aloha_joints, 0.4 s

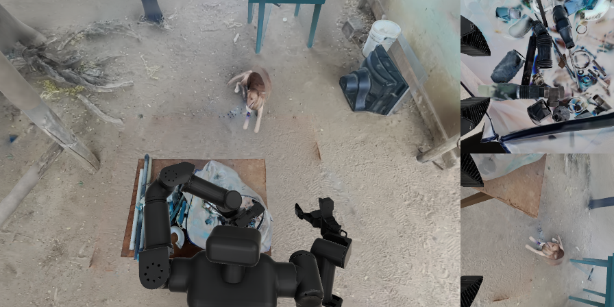R joints 22 -13 -31 -153 1 72 47, 373 -336 233, 78 23 -58, 27 -96 -1, 105. L joints -99 12 -115 -117 168 32 73, 214 9 173, -3 17 -99, -73 -68 -9, 53. Camera -86 -3 1465, 50 3 -87, 4 -100 -1
[-1.726, 0.217, -2.009, -2.037, 2.927, 0.561, 1.281, 0.51, 0.380, -0.223, -0.544, -2.668, 0.014, 1.256, 0.822, 1.00]

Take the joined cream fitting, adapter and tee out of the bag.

[-1.649, 0.144, -2.045, -1.987, 2.868, 0.520, 1.263, 0.51, 0.380, -0.223, -0.544, -2.668, 0.014, 1.256, 0.822, 1.00]
